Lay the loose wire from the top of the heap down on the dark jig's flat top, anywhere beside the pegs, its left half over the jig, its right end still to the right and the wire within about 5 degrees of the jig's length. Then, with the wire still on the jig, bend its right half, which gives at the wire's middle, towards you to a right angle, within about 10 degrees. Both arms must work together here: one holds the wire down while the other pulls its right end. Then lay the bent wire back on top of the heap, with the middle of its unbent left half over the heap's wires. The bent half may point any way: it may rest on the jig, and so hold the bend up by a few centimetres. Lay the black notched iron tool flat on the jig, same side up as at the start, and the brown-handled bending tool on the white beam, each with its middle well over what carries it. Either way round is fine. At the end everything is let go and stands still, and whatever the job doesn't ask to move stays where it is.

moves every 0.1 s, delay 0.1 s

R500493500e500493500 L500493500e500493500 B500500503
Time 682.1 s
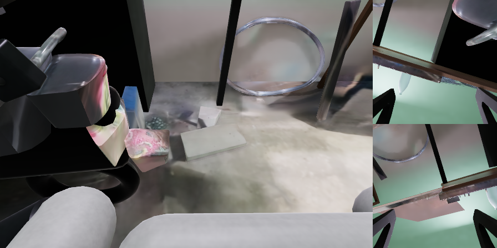C546 R575511319497538593405470509089e618556237 L453512318501539592406532488089e411557235

R500486499e500486500 L499487501e500486500
R500481500e499482500 L499483501e500482500
R500484501e498483500 L499485503e502482500
R500493502e497490500 L498492504e502489500
Re496496497 L498499503e504495497
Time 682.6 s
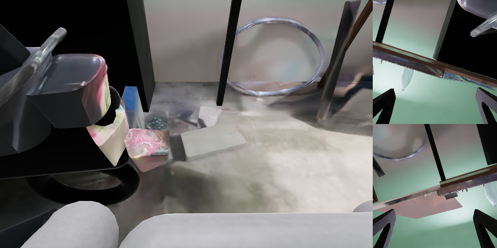C546 R575504319497537593405470509089e619551237 L453505318502537593406532489089e411552235

Re496499495 L498501502e504498495
Re496499495 L497501501e504498495
Re496499495 L497501501e504498495
Re496499495 L497501502e504498495
Re496499495 L498500501e504498495
Re496499495 Le504498495
Re496499495 Le504498495
R500492500e500493500 L500493501e500493500
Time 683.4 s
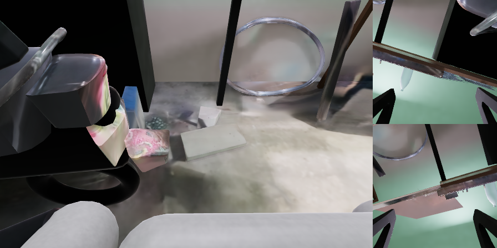C546 R575504319497538593405471509089e619550238 L453505318501538593406532488089e410550236

R500486500e500486500 L500486500e500486500
R499482500e500481498 L500482500e500481498
R498481500e499479494 L502481499e501479494
R499478500e498475493 L502479500e502475492
R499477500e498475494 L502478500e501474493
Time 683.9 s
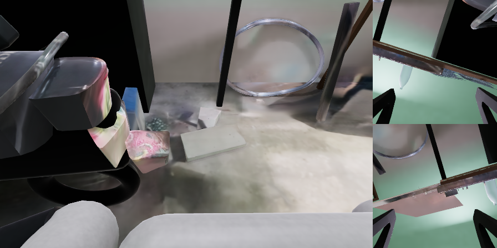C546 R579499315498538593405471510089e622546236 L456500315501538592406532488089e413547235

R499477500e499475495 L502477499e501475495
R499478500e499476494 L501478499e501476494
R499477500e499475494 L501477500e501475494
R499477500e499475495 L501477500e501475495
R499478500e499476494 L501478500e501476494
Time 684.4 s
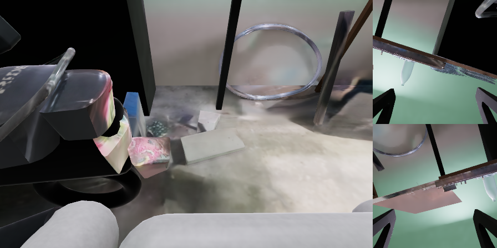C546 R574500317498538593405471510089e617547237 L451500317501538592406532488089e408547236

R499477499e498475493 L501478499e502475493
R499476499e499475494 L502478499e501475494
R499476500e499475496 L502477500e501476495
R499478500e499477495 L501478500e501477495
R499478500e499475494 L501477500e501475494
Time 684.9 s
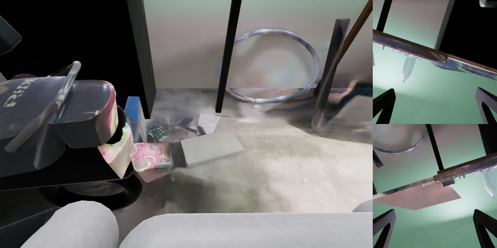C546 R577501318498538593405471510089e620548238 L454501318502538592406532488089e411548238

R499478500e498475493 L501478500e502476493
R499477500e498474492 L501478499e502474491
R499477500e498474493 L502478499e502474492
R499477500e499475494 L502477499e501475494
R499478500e499476494 L501478500e501476494
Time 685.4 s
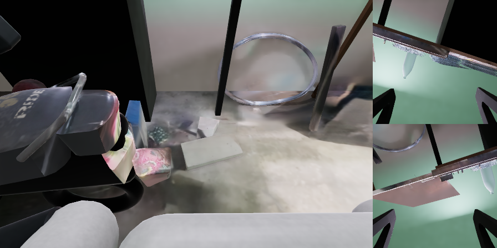C546 R578501317498538593405470510089e622548237 L455502317501538592406532488089e413549236

R499477500e498475493 L501477500e502475493
R499477500e499475494 L502477499e501475494
R499478500e498476493 L502478499e502476493
R499477500e498474492 L501478499e502475492
R499476500e498474493 L501478500e502475493
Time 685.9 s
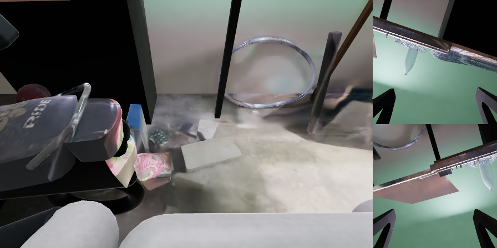C546 R575498316498538592405471509089e618545237 L452498316501538592406532487089e409545236

R499478500e498475493 L501479500e502476492
R499478500e498474492 L501477499e502474492
R499477500e498474493 L502477499e502474493
R500476500e499475494 L502477500e501475494
R499478500e499476494 L502479500e501476494
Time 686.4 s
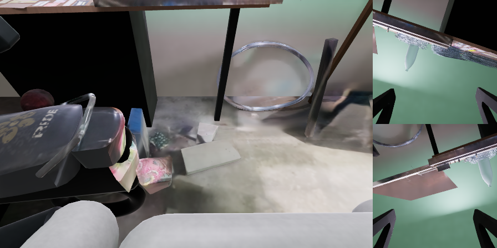C546 R576501318497538593405470509089e620548239 L453501318501538592406532488089e411548237

R499477500e498475493 L502478500e502475493
R499477500e499474494 L502477499e501475494
R500478500e498476493 L501478499e502476493
R499477500e498474492 L501478500e502475492
R499476500e498474494 L502478500e502474493
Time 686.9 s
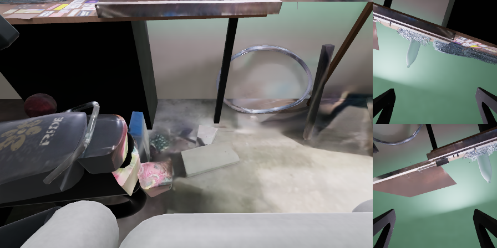C546 R575499320498538592405471509089e620546241 L453499319501538592406532487089e410546239

R499476500e499475495 L502477500e501475495
R499478500e499476494 L501478499e501476494
R500478500e498475493 L501477499e502475493
R499477500e499475495 L501477499e501475495
R499478500e499476494 L501479500e501476494
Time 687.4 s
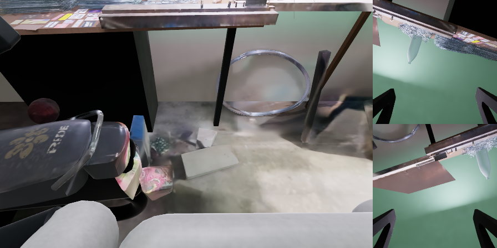C546 R575501319497538593405470509089e619549240 L452502319501538592406532487089e409549238

R499478500e498475493 L501478500e502475493
R499477500e499475494 L502477500e501475494
R500477500e498476493 L501478500e502476493
R499477500e498474493 L501478499e502474492
R499477500e499474494 L502478499e502474493
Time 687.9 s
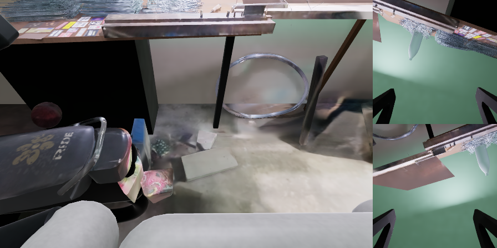C546 R575503317498538592405471510089e618550238 L452503317501538592406532488089e409550237

R499476500e499475495 L502477500e501475495
R499478500e499476494 L501478500e501476494
R499478500e499475494 L501477500e501475494
R499477500e499475495 L502477499e501475495
R500477500e499476494 L502479499e501476494
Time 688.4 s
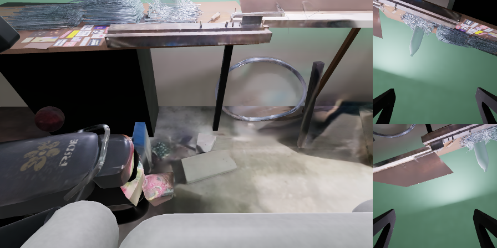C546 R577500321497538593405471509089e621547242 L454500320501538592406532487089e412547239

R499477500e498474493 L501478500e502475493
R499477500e499475494 L501478500e501475494
R500478500e498476493 L501478500e502476493
R499477500e498474492 L501478499e502474492
R499479500e498476493 L502480499e502476493
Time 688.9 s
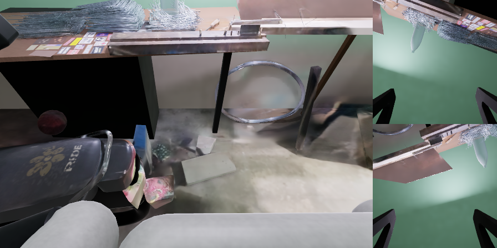C546 R575498318498538593405471510089e618546238 L452498319501538592406532488089e409546239

R499486500e499484495 L502486500e501484495
R499493500e499492495 L502494500e501491495
R499497500e499495494 L501497500e501495494
R499498500e499496494 L501498499e501496494
Re499496494 L501498499e501496494
Re499496494 L501498500e501496494
Re499496494 Le501496494
Re499496494 Le501496494
Re499496494 Le501496494
Re499496494 Le501496494
Re499496494 Le501496494
Re499496494 Le501496494
Re499496494 Le501496494
Re499496494 Le501496494
Re499496494 Le501496494
Re499496494 Le501496494
Re499496494 Le501496494
Re499496494 Le501496494
R505510500501499503500 L495510499501501497500
R510522500502498506500 L490522499502502494500
